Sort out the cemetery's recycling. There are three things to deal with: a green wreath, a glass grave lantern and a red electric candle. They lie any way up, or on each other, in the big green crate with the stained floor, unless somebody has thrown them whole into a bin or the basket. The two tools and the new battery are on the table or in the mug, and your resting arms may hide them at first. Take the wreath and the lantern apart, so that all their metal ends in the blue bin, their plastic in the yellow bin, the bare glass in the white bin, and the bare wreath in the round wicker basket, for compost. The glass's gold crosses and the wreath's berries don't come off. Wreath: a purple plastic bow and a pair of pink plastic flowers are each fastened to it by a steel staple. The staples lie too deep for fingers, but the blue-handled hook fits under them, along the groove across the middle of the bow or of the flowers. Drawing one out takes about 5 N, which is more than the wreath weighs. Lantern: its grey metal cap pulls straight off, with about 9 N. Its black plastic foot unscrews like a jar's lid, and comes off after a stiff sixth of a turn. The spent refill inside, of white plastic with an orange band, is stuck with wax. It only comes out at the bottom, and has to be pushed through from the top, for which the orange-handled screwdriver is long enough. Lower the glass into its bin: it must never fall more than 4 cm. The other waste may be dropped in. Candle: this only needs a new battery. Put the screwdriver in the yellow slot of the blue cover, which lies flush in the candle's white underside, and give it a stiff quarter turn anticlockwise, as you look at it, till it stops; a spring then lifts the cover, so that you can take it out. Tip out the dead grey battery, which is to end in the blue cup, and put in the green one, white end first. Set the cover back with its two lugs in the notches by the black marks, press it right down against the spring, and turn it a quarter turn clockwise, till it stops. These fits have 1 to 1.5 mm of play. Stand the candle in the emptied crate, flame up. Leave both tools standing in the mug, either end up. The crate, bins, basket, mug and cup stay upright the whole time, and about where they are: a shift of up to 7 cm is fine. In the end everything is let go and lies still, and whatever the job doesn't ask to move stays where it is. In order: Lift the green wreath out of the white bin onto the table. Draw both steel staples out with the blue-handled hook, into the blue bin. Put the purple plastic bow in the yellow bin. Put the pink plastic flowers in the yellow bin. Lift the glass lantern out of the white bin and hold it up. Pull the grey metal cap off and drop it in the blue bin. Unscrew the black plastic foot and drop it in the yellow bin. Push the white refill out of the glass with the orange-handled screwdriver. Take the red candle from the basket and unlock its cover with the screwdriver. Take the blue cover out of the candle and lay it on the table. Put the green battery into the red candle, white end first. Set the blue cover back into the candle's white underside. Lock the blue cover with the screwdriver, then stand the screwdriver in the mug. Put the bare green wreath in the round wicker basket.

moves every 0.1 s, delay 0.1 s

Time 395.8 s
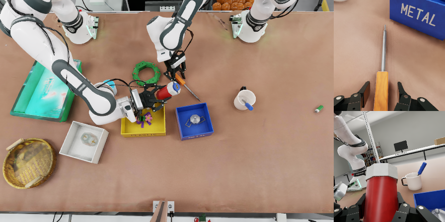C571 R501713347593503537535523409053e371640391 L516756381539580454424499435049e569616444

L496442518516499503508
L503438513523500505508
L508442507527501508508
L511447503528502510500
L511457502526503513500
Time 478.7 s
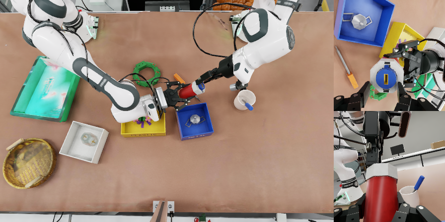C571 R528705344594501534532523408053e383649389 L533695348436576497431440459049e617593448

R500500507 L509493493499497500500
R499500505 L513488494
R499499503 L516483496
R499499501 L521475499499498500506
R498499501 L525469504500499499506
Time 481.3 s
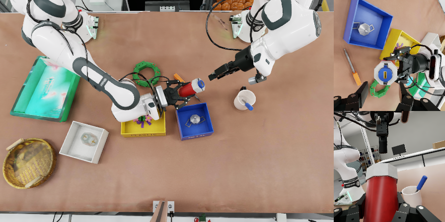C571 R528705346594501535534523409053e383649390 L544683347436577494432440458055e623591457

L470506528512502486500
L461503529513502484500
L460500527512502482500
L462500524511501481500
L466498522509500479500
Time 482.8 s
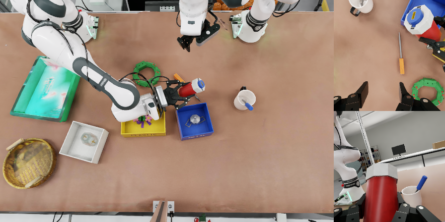C571 R528705346594501535534523409053e383649390 L526679382515599503419513442055e610593452

L475525510485498483500
L475533510486499485500
L476539509486499486500
L477545507487500489500
L477551507488500491500
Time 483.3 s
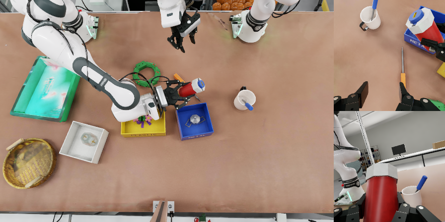C571 R528705346594501535534523409053e383649390 L521688386536591481425516436055e601596449

L481545505492500494500
L482547505493501496500
L482549503493502498500
L483551504492502498500
L483555506492503498500
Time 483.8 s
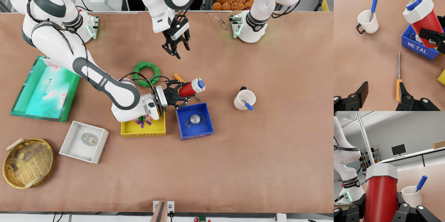C571 R528705346594501535534523409053e383649390 L517702387544584469427513433055e592600445

L483558507492503498500
L483559506493503499500
L483560505493502499500
L484560505493502499500
L484559505492502498500
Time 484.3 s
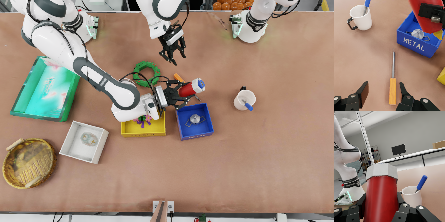C571 R528705346594501535534523409053e383649390 L514719388545578458426506433055e584605442

L486558504493502498500
L487553503494502499500
L487547502496502499500
L488539500497502500500
L488528500
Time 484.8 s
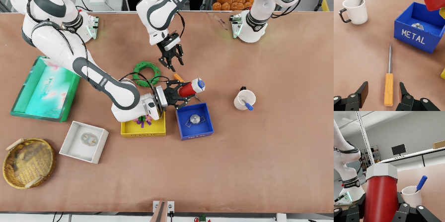C571 R528705346594501535534523409053e383649390 L513736389547572449426501433055e575612440

L490523498
L492520497
L493520496
L494521497
L495522498
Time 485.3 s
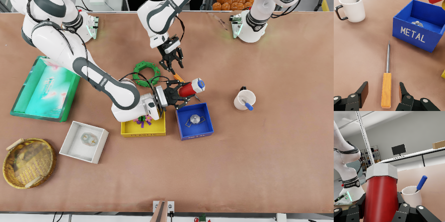C571 R528705346594501535534523409053e383649390 L513740387546571447425499433055e573614439

L495523498
L496523499
L496521500
L495518501
L494516502e490509501
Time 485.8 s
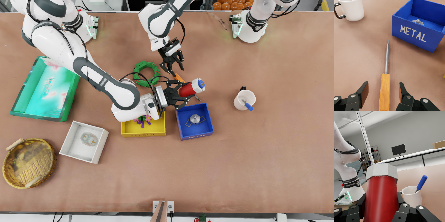C571 R528705346594501535534523409053e383649390 L514743385547571447425499433055e572616438

L494514503e491508501
L494514504
L494514506
L494514506
L494514506
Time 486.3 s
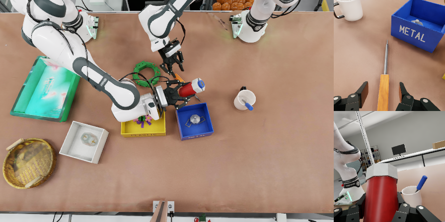C571 R528705346594501535534523409053e383649390 L514743385546571447425499434055e572616439

L495514506
L495514506
L496512505
L496510504
L496509504
L496509504
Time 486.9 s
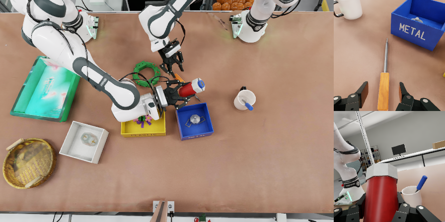C571 R528705346594501535534523409053e383649390 L514744385546571447425499434055e571616439

L496509504
L496509504
L496508504
L497506503
L497503502
L497501501
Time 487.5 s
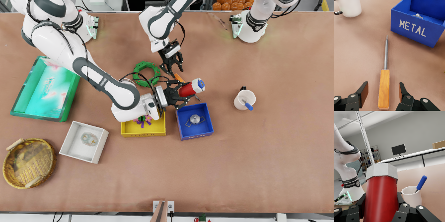C571 R528705346594501535534523409053e383649390 L513746386545572447424500435055e570617438

L497500500
L498500500
hold
hold
hold
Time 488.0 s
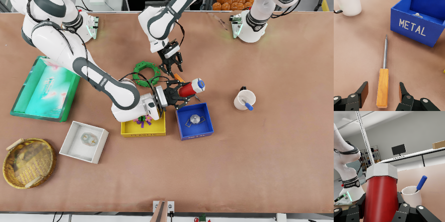C571 R528705346594501535534523409053e383649390 L512747386545572448425499434055e570617438

hold
L502501500
L504503499500499499500
L505504498
L506506497
